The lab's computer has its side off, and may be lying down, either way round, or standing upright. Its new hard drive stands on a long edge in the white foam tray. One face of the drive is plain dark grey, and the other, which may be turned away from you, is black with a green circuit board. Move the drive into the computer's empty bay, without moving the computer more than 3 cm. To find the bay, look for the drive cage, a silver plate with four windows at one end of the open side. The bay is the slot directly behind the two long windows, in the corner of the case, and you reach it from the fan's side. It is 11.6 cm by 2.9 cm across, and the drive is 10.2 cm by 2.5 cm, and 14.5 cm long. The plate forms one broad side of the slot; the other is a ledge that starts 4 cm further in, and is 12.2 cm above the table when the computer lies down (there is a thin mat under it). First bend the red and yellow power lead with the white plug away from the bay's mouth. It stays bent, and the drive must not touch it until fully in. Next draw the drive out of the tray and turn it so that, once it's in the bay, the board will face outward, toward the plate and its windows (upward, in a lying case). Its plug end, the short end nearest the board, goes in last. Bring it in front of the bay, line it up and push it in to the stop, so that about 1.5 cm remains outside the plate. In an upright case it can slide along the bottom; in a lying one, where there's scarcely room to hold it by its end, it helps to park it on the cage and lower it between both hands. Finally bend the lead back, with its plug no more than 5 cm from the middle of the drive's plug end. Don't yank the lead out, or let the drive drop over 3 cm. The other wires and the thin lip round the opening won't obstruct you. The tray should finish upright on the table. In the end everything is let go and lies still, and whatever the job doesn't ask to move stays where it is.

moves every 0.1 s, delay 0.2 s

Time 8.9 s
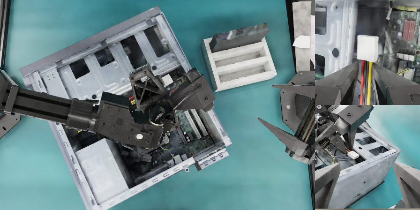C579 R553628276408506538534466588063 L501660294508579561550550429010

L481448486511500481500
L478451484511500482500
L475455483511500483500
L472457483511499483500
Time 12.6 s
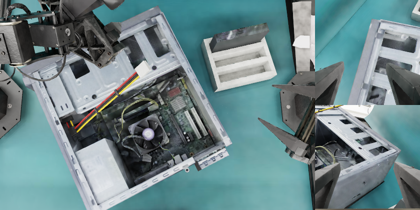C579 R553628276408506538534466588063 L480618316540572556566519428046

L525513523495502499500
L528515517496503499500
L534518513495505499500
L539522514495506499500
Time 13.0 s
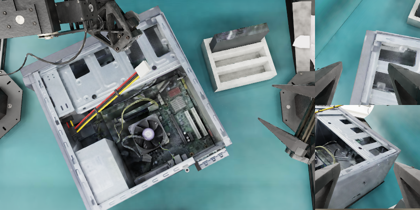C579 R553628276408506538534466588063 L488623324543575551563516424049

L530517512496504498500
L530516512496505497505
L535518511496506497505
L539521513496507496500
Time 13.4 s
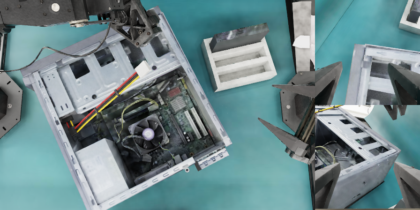C579 R553628276408506538534466588063 L498630327546577545557513419050

L530515511496504496500
L531515509497504496500
L535516507497506495500
L540520507497507494500
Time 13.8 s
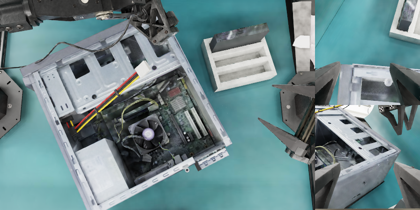C579 R553628276408506538534466588063 L508636330550577538551510414054

L531513507497505494500
L531514506497505494505
L536514504497506493505
L540518503498507493500
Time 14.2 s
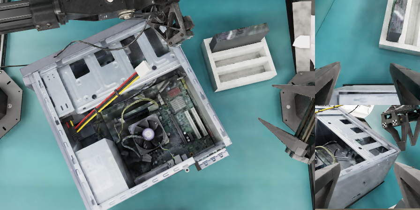C579 R553628276408506538534466588063 L518643331556576532543506410055

L531511503498505494500
L531511503498504493500
L535512502498505491500
L538515502499505491500
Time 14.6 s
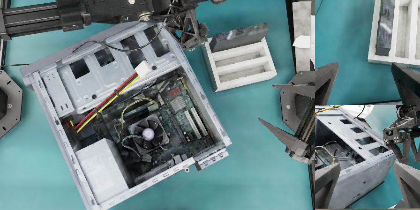C579 R553628276408506538534466588063 L529650330562574526535504406058

L531511502499504492500
L527507501499503493505
L525505502499502493505
L524504501499502493500
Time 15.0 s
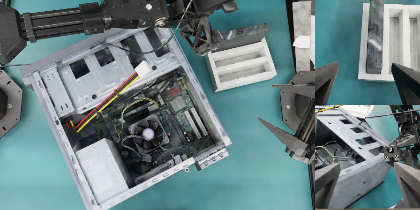C579 R553628276408506538534466588063 L539657330567571522529502404059

L521501500499502493500
L518499500499502493500
L515498501499501494500
L514496501499500494500
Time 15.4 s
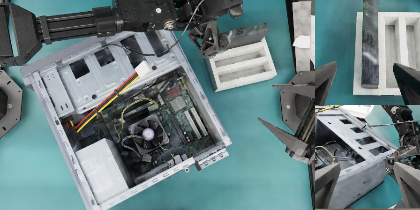C579 R553628276408506538534466588063 L545661329571568519525501403062

L513496501499500495500
L513496500499501495500
L513495501499501495500
L511494500499500495500
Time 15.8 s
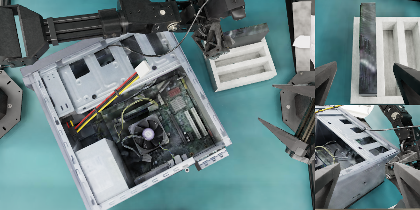C579 R553628276408506538534466588063 L547663329573566519524501403062

L508493501499500496500
L506492500499500496500
L505492501499499496500
L505492502499499497500
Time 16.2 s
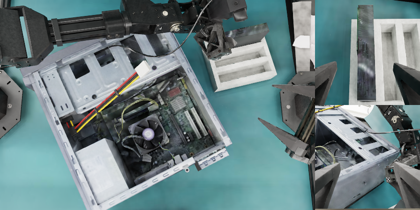C579 R553628276408506538534466588063 L549664329574565518523501403062

L505493500499499497500
L504493500
L503496500
L502498501
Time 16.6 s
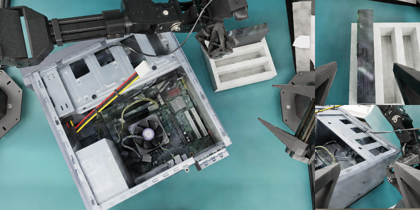C579 R553628276408506538534466588063 L550662330575564518523500403062

hold
hold
hold
hold
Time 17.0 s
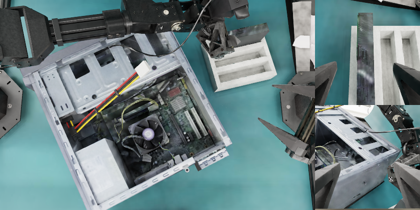C579 R553628276408506538534466588063 L551662330576563518524499403062

L505509501
L511517503
L515523502500499500500
L516524502
L515522502
L515520501
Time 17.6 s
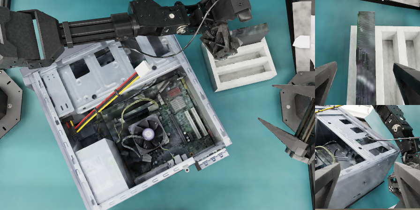C579 R553628276408506538534466588063 L554668331576563518525499403062

L509512501500500500493
L504504500500500500493
L501499499501500500488
L501499499501500500491
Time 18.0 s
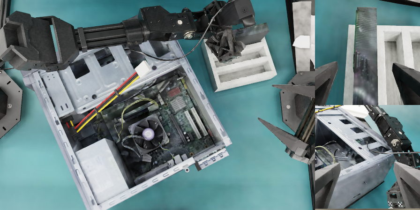C579 R553628276408506538534466588063 L558675332576563519525498403058

L501499498501500500487
L501499499500500500491
L500499499500500500488
L500500500500500500492
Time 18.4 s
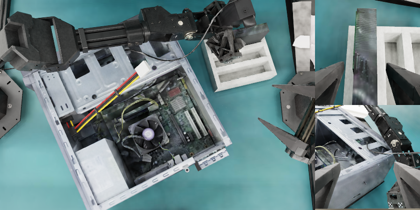C579 R553628276408506538534466588063 L559674331576562519525499403043

L500500500500500500462
L500500500500500500466
L500501500500500501476
L500500500500500500476
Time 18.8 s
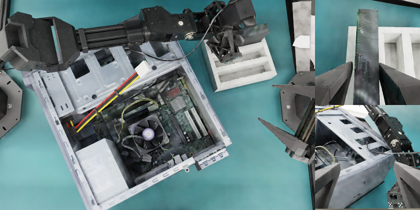C579 R553628276408506538534466588063 L559674331576562519525499403025

L500500500500500500476
L502496500
L504489500
L504480501
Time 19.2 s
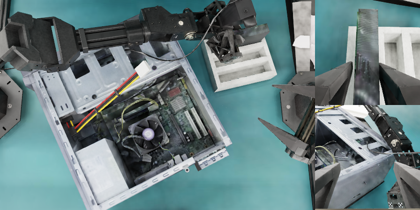C579 R553628276408506538534466588063 L559674331575563519525499403025

L503473501
L502462502
L503453501
L500435496504505495490
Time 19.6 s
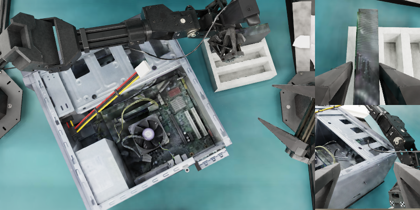C579 R553628276408506538534466588063 L559672331574565519525499403025

L497421492508510493490
L498429494506508492490
L495422491507508490490
L491420487509511491490
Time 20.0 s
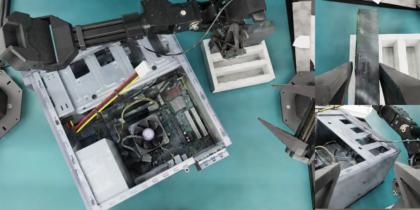C579 R553628276408506538534466588063 L558662329574565516518503402025

L483418476510515492490
L477421466510517494490
L474439462507516496490
L474454460506515498490
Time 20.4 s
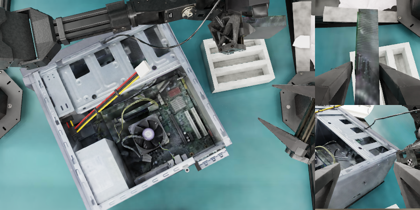C579 R553628276408506538534466588063 L555644324579560510503512401025

L475464463505513499490
L474468464504513498490
L474468465504513498490
L474469466504512498490
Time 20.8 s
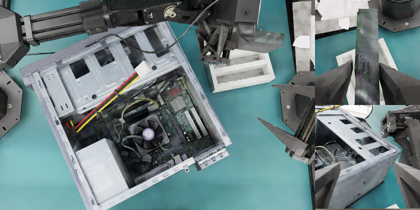C579 R553628276408506538534466588063 L547634311579561500485519403025

L474470465505513497490
L474472465505513497490
L475473467503512496490
L481478477502508497490
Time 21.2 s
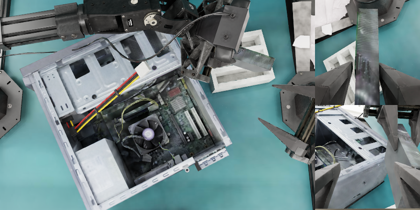C579 R553628276408506538534466588063 L539629299578562490469525408025

L485480482502507497490
L486482484502507497490
L487482485501506496490
L488483486501505496490
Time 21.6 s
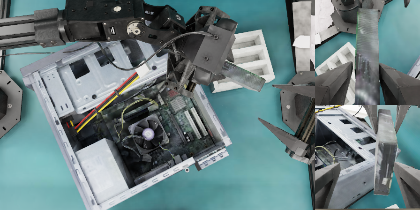C579 R553628276408506538534466588063 L534625291577561484459529414025

L490484487501504497490
L491484490500503497490
L492486492500503497490
L492485492500503497490
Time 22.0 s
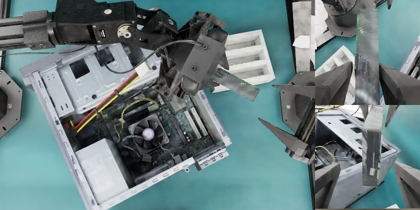C579 R553628276408506538534466588063 L531624287577561480454531417025

L492486492500503497490
L493487492500503497490
L494488494500502498490
L495488497
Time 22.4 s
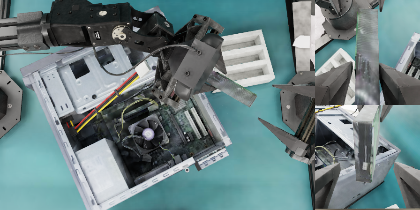C579 R553628276408506538534466588063 L529623285577561478452532418025

L496490499
L497488499
L497488499
L497488499
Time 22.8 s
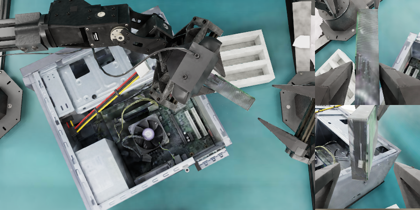C579 R553628276408506538534466588063 L528622284576561477450532419025

L498490499
L499494499
hold
hold
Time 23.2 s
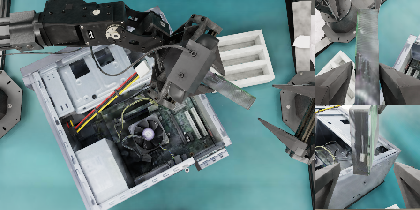C579 R553628276408506538534466588063 L528620283577560477451533419025

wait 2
R488502506500500502500
R476504512502500504500
R466505519502501504500
R463504519
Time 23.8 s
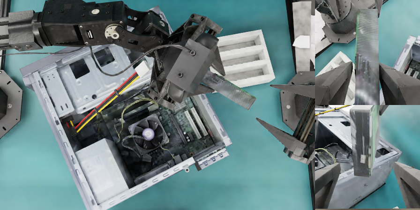C579 R551628277408505538534467588063 L528619283577559477451533419025

R462503517
R462503516
R474500509
R481498506
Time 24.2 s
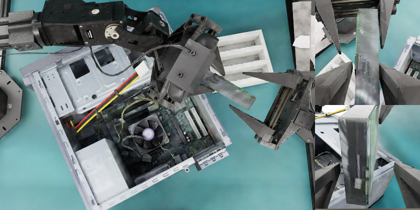C579 R538630283408502539536466587063 L528619283577559477451533419025

R483497503
R487497504498500501493
R493497504498500501493
R498496501498500501489
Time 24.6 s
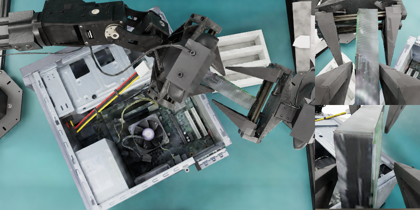C579 R531630286408502538535465587062 L528619283577559477451533419025

R499497500499500501492
R499496501499500501489
R499496501498501501492
R499497501498501501488
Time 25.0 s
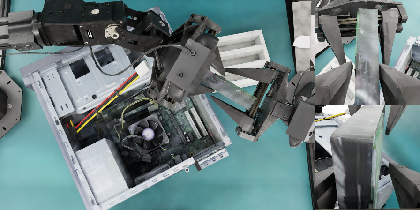C579 R530630286407502538535465587050 L528619283577559477451533419025

R500498501499500501492
R500499501500500501460
R500500501500500500463
R500500500500500500476
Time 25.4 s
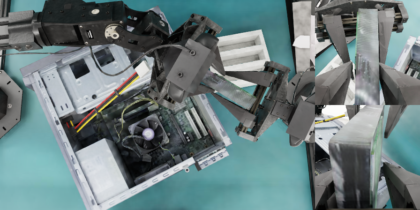C579 R530629286408502538535466587031 L528619283577559477451533419025

R500500500500500500476
R500501500500500500476
L500501499500500500521
L500501500500500500521
L500501500500500500517
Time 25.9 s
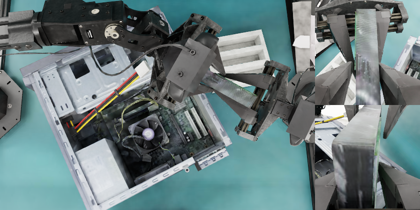C579 R530629287408502538535466587025 L528619283577559477451533419026

L501507500
L501508500
L501508500
L501507500
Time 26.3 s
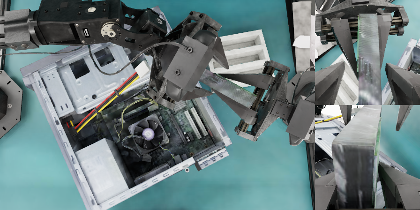C579 R530630287408502538535467587025 L527617283579558477452533419044

L489498504500500501519
L477488507501500501519
L468477509500500500511
R501501497504502494490 L468467505498493503500
R501503494508505488490 L470467499496487507500
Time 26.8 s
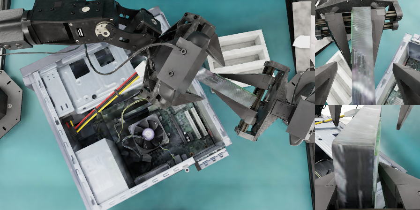C579 R529629286408502538535467587025 L523617283577559477450533420061

R500500493506504491490 L481477495497490506500
R499498490505503490490 L483477490498490505500
R499498490506504487490 L480479490497486506500
R499499488507504484490 L475480488497483507494
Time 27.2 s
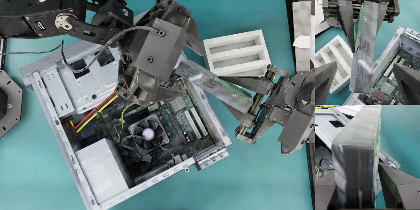C579 R530631286410509543535455582025 L514609284574565483459525412062

R499499487506504483490 L473485485498482507494
R499499488505503482490 L472493486499482507494
R498499488503503482490 L472496488500481507500
R497500487502502481490 L472502490501480507500
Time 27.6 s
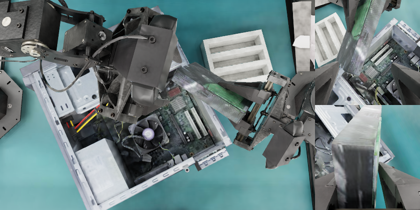C579 R531633283416523549528439575025 L506605279569572495476516404057

R496501488502502481490 L472507490502480507500
R495501488502502481490 L475510491503480505494
R493501490501502481490 L477512494504479504494
R487504493501502481490 L480513497506479503495
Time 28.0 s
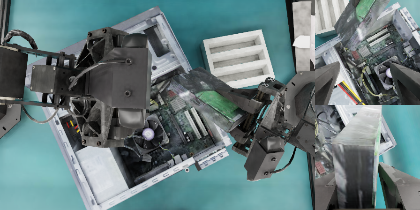C579 R530634280426540554513430570025 L496606274562578510500513401054

R481506496502503482490 L482515499507479502500
R473510500503505483490 L484517501508479501500
R468513502504505483490 L487520502509479500500
R473518504504503482490 L490521504511480499494
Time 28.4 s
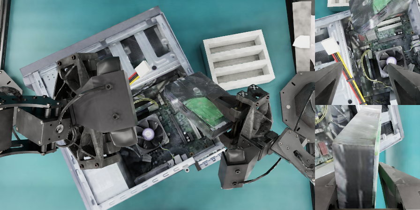C579 R526638278440554559496425566025 L489610272554579529525517405048

R479520504503502483490 L492524504513481500494
R487523503503500483490 L494524505514482499494
R492521502502499485490 L495522505514484498500
R494514501501499490490 L497517505512489498500
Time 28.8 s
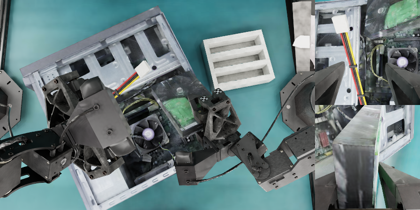C579 R519647280457562566480423560025 L484617272546574548548524416043

R495503500499499496490 L497515505512490497500
R495496498 L498515505512490497500
R496493497 L498514504512490497500
R497494498 L498510504510494498500
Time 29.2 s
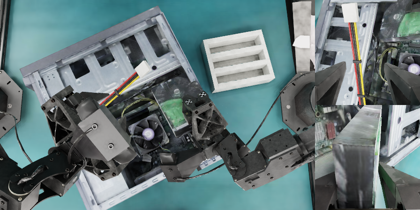C579 R518653282466565568469424557025 L482622273540567562561531427041

R496494498 L499508503509495498495
R496493498498500502490 L499508504509495497495
R497494498 L499509503510495497500
R498495499 L499509503510495497500
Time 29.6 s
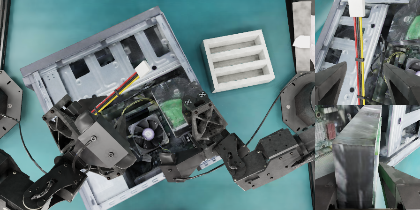C579 R518653281466566567469425558025 L481626273537560571568534435038

R499496500 L498508503510495497500
R500498500 L499506503508496498500
R500498500 L500503502506498499500
R500497501 L501501502504499500500
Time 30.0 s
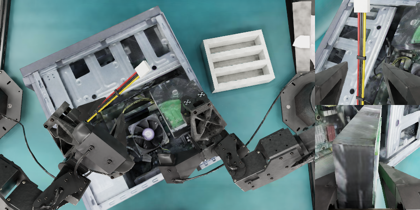C579 R517652281465566567469425558025 L481629274535553577573536442036

R500498500 L501501502504499500500
R500498500 L501501502504499500500
L501501502504500500500
hold
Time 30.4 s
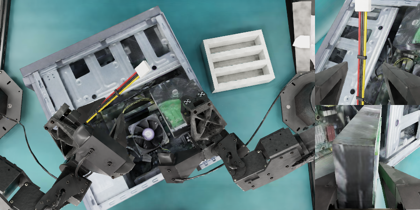C579 R517652281465566567469425559025 L481629274534552578573537443036

hold
hold
hold
hold
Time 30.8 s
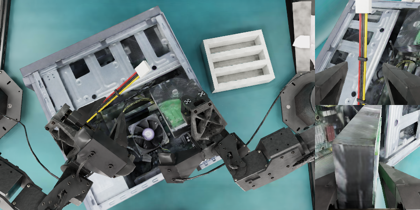C579 R517652281465566566470425559025 L481629274535550580573539444036

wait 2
R499502502501499500490
R498503505
R498505507502499501490
R499507509503500500490
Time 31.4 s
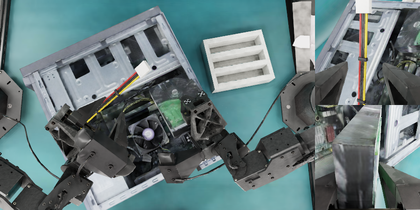C579 R517652281464566566470425559025 L481629274534549580573539444036

R500507508503500500490
R500509507503500500490
R500511507504500500490
R500512507505501500490
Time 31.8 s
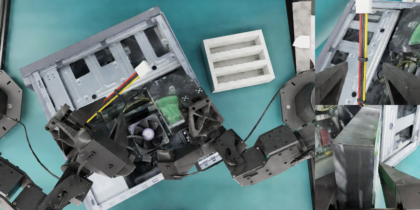C579 R515651283463564567471423557025 L481629274534549580573539444036

R500514508505501499490
R501515507504500498490
R500515507505500498490
R500516507505500499490
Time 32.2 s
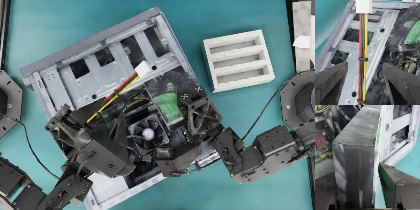C579 R514652285461561569473421555025 L481629274534549580573539444036

R500517508506500499490
R499517510506500499490
R500500500500500500490
R500500500500500500490
